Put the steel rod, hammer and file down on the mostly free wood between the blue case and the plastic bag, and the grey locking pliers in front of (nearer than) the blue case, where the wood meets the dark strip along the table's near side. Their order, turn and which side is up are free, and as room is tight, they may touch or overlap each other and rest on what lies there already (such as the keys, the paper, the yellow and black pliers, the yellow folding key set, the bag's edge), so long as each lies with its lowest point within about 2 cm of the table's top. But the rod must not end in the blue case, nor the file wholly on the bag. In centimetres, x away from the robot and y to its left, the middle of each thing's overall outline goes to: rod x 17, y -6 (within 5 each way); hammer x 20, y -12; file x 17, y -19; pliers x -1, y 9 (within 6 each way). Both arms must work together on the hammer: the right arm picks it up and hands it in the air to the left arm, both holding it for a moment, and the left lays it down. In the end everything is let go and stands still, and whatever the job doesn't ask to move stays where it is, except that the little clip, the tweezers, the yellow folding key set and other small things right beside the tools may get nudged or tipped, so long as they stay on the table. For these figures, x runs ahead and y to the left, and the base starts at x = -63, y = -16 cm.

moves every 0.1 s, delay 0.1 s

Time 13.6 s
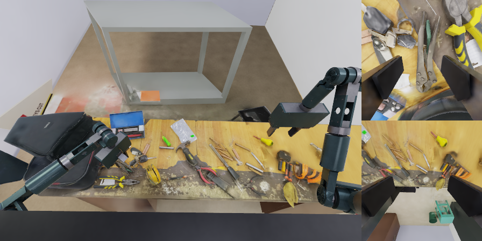C555 R604646338499600499600501501080e613630276 L435707335508600495448500414054e383636265 E500556

L517485508497489494500
L513488507498493495500
L507494504499497498500
L502498502
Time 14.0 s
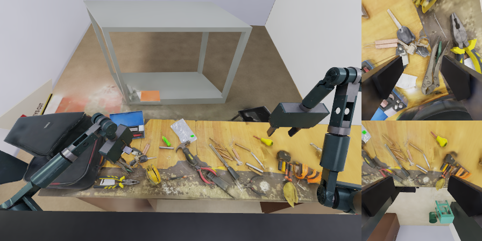C555 R604646338499600499600501501080e613630276 L441701337516599493459500409054e388636268 E500556

hold
hold
L507502505499497499500e504499504
L526507517499491496500e516497513
L548510529500486492500e528494522
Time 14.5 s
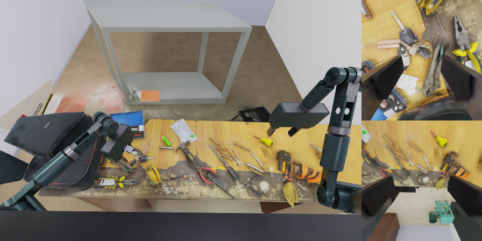C555 R604646338499600499600501501080e613630276 L445703340518598493465500406054e392635271 E500556

L562510535499482491500e535490528
L564506534497482491500e538486530
L555503527497486492500e533486525
L536500517499491495500e521490515
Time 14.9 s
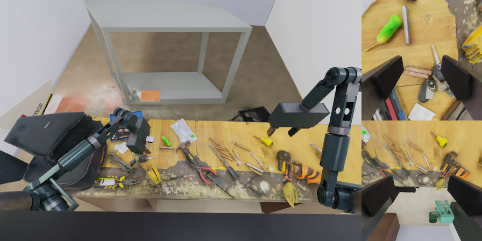C555 R604646338499600499600501501080e613630276 L471707354533595497490500400054e404631280 E500556

L514499506500497499500e508496506
L502499500
hold
hold
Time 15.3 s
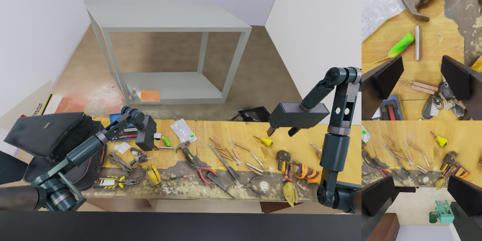C555 R604646338499600499600501501080e613630276 L476706355534594498493500400054e409629283 E500556

hold
L502505501500500500482
L504509502500500500482
L504510502499500500493
L504509502e496494510
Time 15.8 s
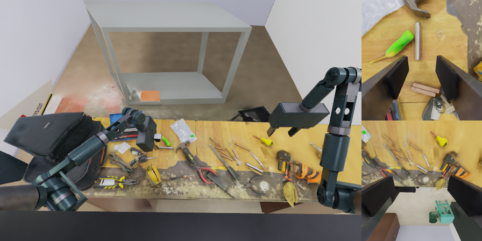C555 R604646338499600499600501501080e613630276 L476710356534594498493500400037e409628284 E500556

L504509502e494495510
L504509502
L504510502
L505510502
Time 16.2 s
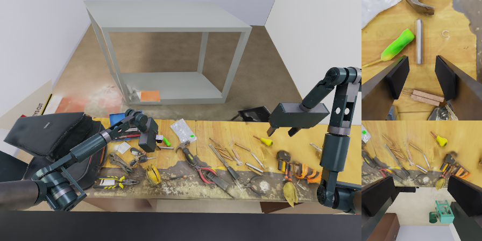C555 R603646338499600499600501501080e613630276 L478714357534594497494500400037e409626288 E500556

L504509502e499495508
L504509501e497494509
L504508502500500500500
L503509502
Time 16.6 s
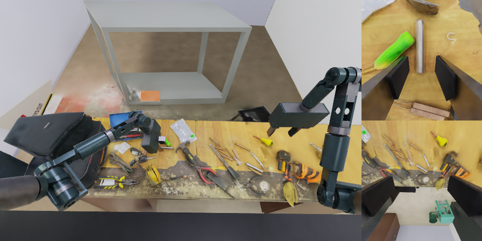C555 R604646338499600499600501501080e613630276 L479718357534594497494499400037e411624290 E500556

L502507502
L503504501
L501502501500499500464e496497504
L500500500500499500464e494498504
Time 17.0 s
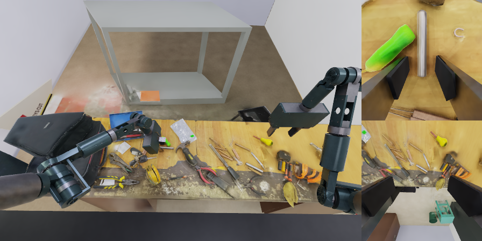C555 R603646338499600499600501501080e613630276 L482720358535594497495499400014e412623292 E500556

L500500500501501500486
L500500501500500500490
L500500500500500500490
L500500500500500500489
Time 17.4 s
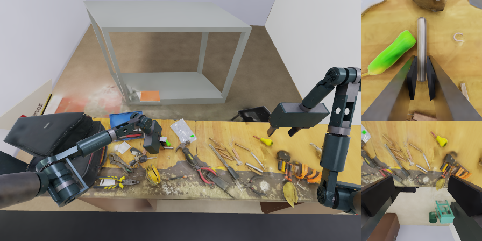C555 R604646338499600499600501501080e613630276 L482720358535594498494500400012e411622293 E500556

L500492500
L500483501
L493477505
L486474509
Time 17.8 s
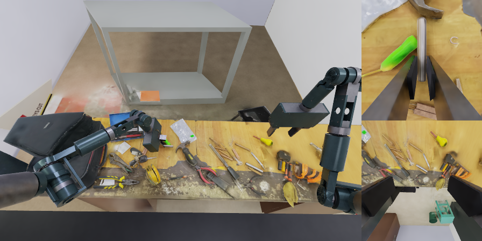C555 R604646338499600499600501501080e613630276 L480713359534594498494500400012e408622293 E500556

L481476513501501500490
L477480516501502500490e479490512
L480484514e483490512
L484488512
